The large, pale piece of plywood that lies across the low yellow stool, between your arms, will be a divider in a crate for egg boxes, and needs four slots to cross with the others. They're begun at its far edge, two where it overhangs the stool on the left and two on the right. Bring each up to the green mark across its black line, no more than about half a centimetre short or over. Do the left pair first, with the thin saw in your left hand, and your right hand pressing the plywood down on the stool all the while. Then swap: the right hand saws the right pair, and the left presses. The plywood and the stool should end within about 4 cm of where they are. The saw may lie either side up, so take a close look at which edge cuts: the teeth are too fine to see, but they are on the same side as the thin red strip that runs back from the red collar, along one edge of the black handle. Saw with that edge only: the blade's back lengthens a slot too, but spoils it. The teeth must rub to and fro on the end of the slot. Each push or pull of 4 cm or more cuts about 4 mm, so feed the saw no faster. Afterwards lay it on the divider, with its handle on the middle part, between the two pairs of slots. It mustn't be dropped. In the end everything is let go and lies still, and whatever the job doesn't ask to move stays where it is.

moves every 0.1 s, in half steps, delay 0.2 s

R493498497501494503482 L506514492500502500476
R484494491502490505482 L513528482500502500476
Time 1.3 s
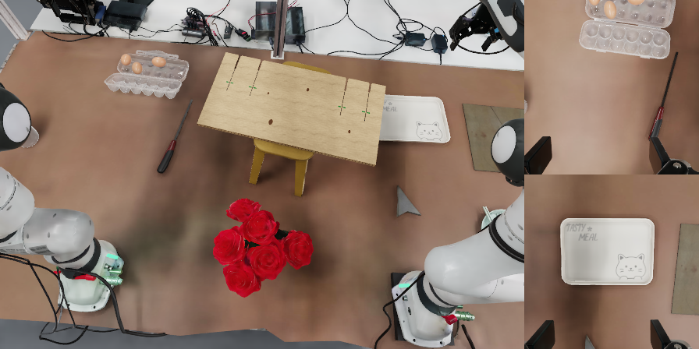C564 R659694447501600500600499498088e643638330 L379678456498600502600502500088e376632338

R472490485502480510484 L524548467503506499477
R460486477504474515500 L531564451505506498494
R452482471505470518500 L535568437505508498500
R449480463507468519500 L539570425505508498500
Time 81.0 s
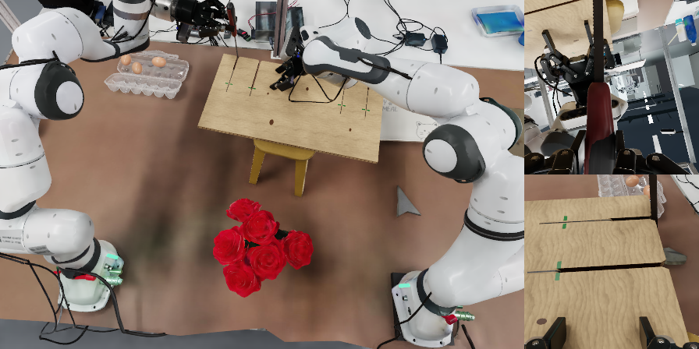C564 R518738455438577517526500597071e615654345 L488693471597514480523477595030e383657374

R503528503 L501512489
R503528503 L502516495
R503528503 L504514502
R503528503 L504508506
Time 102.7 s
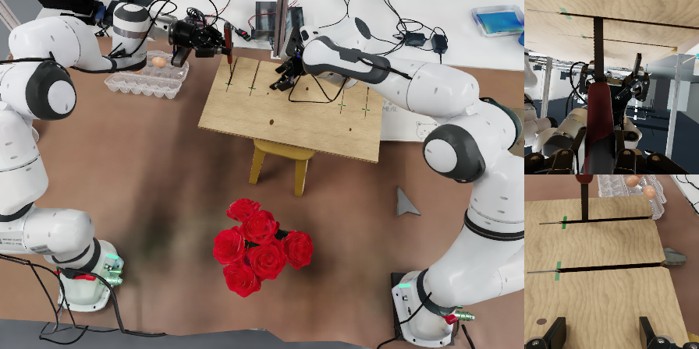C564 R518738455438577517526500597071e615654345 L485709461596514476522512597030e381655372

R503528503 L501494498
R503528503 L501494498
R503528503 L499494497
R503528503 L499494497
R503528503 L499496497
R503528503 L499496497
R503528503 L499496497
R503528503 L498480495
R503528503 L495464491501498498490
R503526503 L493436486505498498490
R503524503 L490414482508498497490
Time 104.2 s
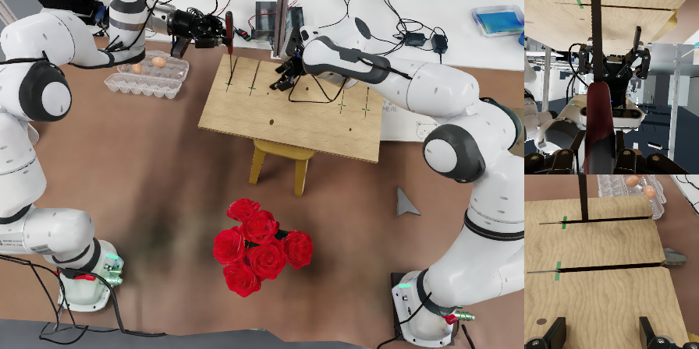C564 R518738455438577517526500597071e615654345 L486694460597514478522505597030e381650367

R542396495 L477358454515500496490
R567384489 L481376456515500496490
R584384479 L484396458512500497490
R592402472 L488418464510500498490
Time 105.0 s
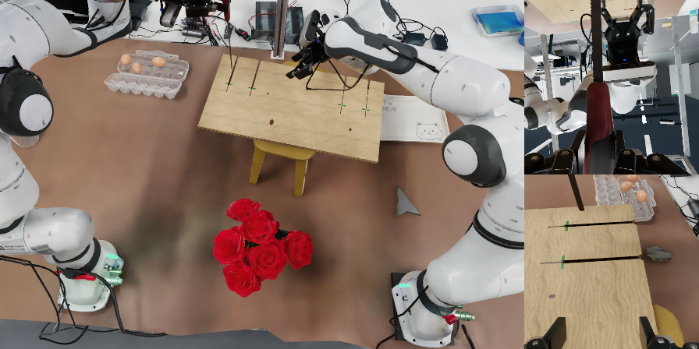C564 R534723455438577517526500596071e623646338 L487660451597514479523489597030e381640353

R559434457503496503500 L547510480510496498490
R551424455507496508500 L557518480512496497490
R551412451508494510500 L573524476515496496490
R542424456507496508500 L555522481512496497490
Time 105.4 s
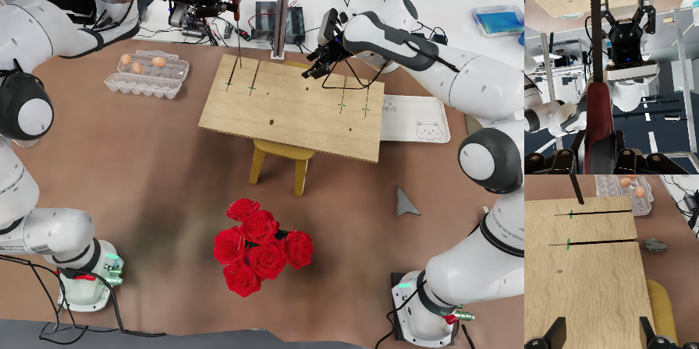C564 R544718452438576517526499597071e627641332 L495658448597513479523486596030e383639352

R533412451510496511500 L559522481512496497490
R521400450515494516500 L560522484512496497490
R514386445520492518500 L572524482514496498490
R514404451516494514500 L556522488511498496490
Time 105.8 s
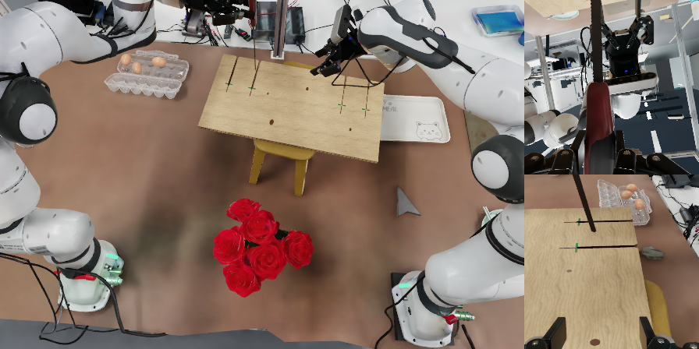C564 R549710449433572520524496597071e629636325 L506660444597513480522481596030e386639351

R514400449516494514500 L560522488511498496490
R512394446517494516500 L566524491513498495490
R510384445521492521500 L577526491515498496490
R511402452517494516500 L562522495511498494490
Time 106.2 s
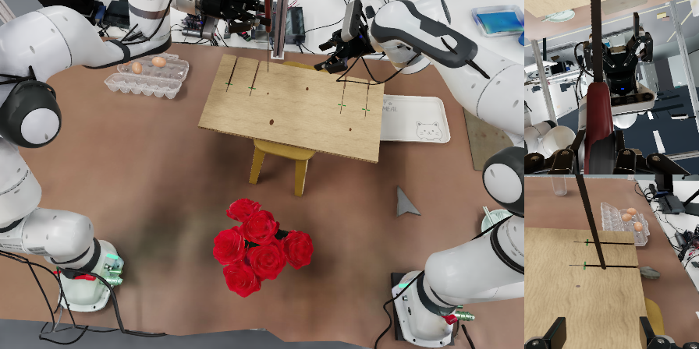C564 R549700445427565524522490597071e630633317 L516662440597514481522476595030e389639351

R513398449518494515500 L565518497511500494490
R511392448519494517500 L565514501511500494490
R510382445521492521500 L574514501514498493490
R511400452517492516500 L561512506511498494490
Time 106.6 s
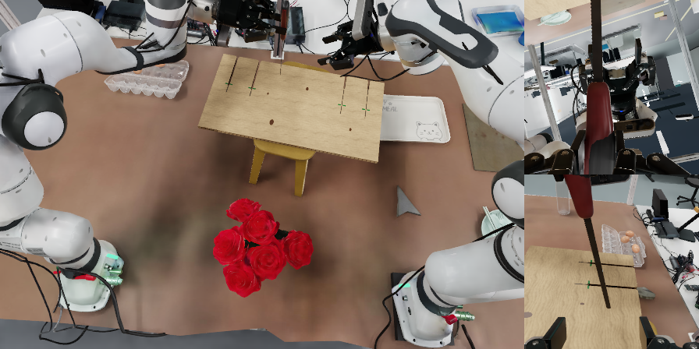C564 R549687440421555527521482596071e631630309 L527665435597514482521471593030e392641352

R514396451519492517500 L549512507511500494490
R513390449520492518500 L539508511509500495490
R512380446523492522500 L534508513509500495490
R512398450519494517500 L526506516509498495490
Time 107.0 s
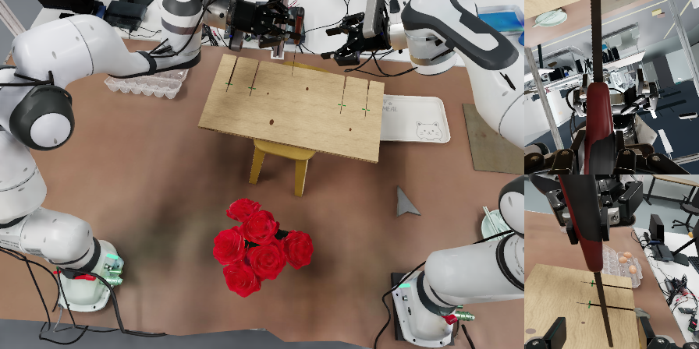C564 R550678437417547529520477595071e631629303 L534666433597514482521469593030e395642353

R511394448520494518500 L519506515508498497490
R507388446521494521500 L512506517506498496490
R506382443523492522500 L508506517506500496490
R489388451521492521500 L505506518506500496490
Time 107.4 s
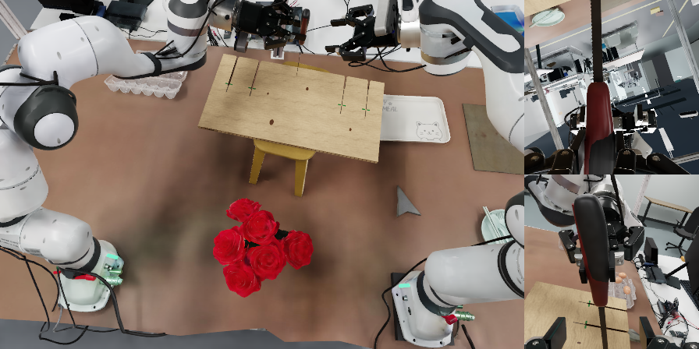C564 R550667433413538531520470593071e631628297 L537666433598514483521467592030e396643354

R471398458521492521500 L505506518505500498490
R449428472515494516500 L504504515
R437452484511494509500 L504504511
R436468495508496506500 L504502506
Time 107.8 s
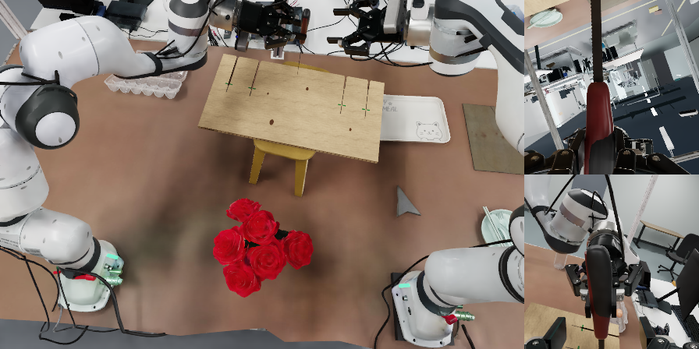C564 R547657430409528531520464591071e631628293 L537667434598513483520466592030e397644355

R447470505506498505500
R455468512506500507500
R461464517506500507500
R464460516506500507500 L496502498
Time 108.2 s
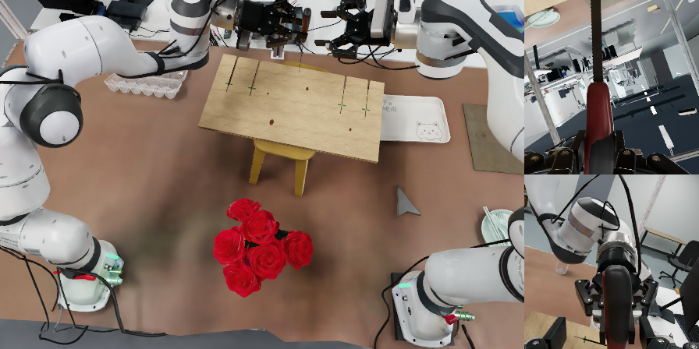C564 R539659428409528530519463591071e630628294 L538667435598512483520465591030e397645356

R467458515506500507500 L496502498
R468458512506500507500 L496502498
R471456511506500507500 L497502497
R472456509506498507500 L497502497
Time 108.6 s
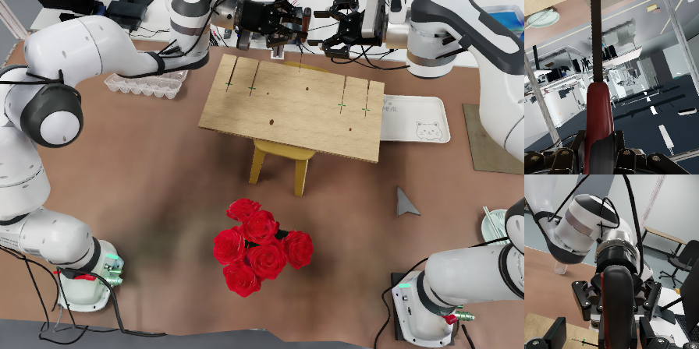C564 R536660430409528530519463591071e630628297 L538667436598512483520465591030e397645356

R473456510506498507500 L497502497
R476456509506500507500 L497502497
R481456509506500507500 L497502497
R484456506506500507500 L497502497
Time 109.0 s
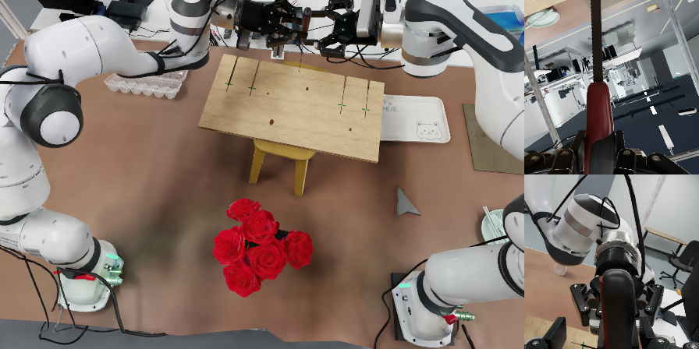C564 R534660431409527530519463591071e630628298 L538667436598512483520465591030e397645356

R487454505506500507500 L497502497
R489454504506500507500 L497502497
R489454504506500507500 L497502497
R490460502505500504500 L497502497
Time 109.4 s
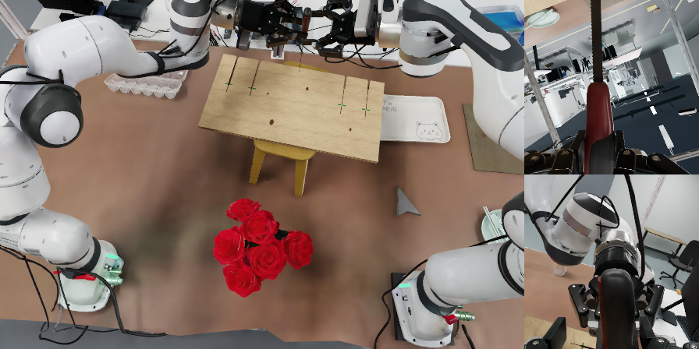C564 R533660431409527530519463591071e630628299 L538667436598512483520465591030e397645356

R495474502 L497500497
R497488501 L497500497
L497500497
R504502500 L497502497
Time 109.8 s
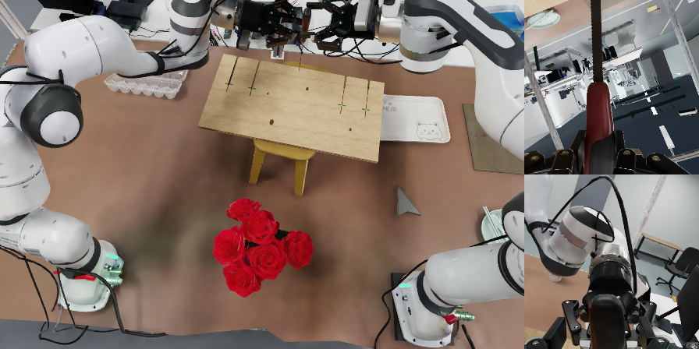C564 R532654431408524531520461590071e630628299 L538667436598513483520465591030e397645356

R504504500 L497502497
L498504499
L498502499
R500502496
